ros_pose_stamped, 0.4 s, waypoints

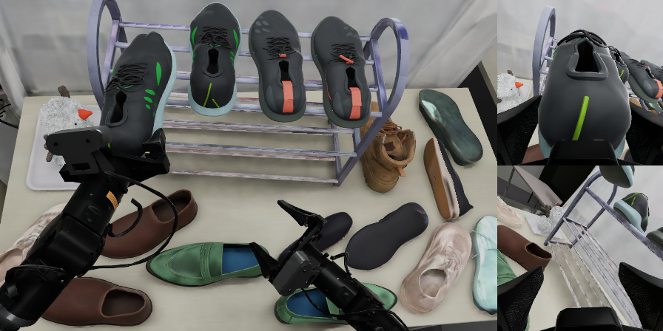R 239 -117 266, 74 65 -15, 58 -51 64, 100. L 330 127 455, 89 -19 -42, -6 -95 29, 95. Camera -3 6 1046, 43 -10 -90, -5 -99 9
right_pose: {position: {x: 0.2391, y: -0.1167, z: 0.2659}, orientation: {x: -0.575, y: -0.496, z: -0.650, w: 0.006}}
right_gripper: {position: 0.0998}
left_pose: {position: {x: 0.3298, y: 0.1275, z: 0.4549}, orientation: {x: 0.840, y: 0.052, z: 0.521, w: 0.143}}
left_gripper: {position: 0.0947}

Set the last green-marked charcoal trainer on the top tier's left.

right_pose: {position: {x: 0.2391, y: -0.1167, z: 0.2659}, orientation: {x: -0.576, y: -0.496, z: -0.650, w: 0.007}}
left_pose: {position: {x: 0.3476, y: 0.1286, z: 0.4392}, orientation: {x: 0.839, y: -0.009, z: 0.541, w: 0.064}}
left_gripper: {position: 0.0533}
